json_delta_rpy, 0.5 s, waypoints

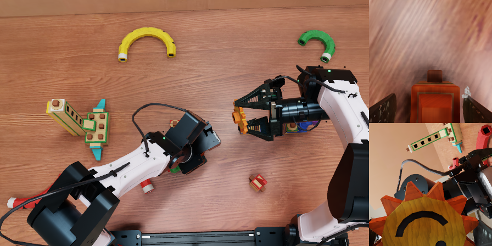R 279 -107 225, 0 98 -22, -41 -20 -89, 81. L 241 2 39, 19 -34 -92, -88 -47 -1, 56. Camera 19 24 908, 34 1 -94, -2 -100 -1

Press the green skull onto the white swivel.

{"right": {"grip": 0.43}, "left": {"position": {"x": -4.5, "y": 0.1, "z": -19.7}, "rotation": {"roll": 1.1, "pitch": 1.5, "yaw": 0.0}}}
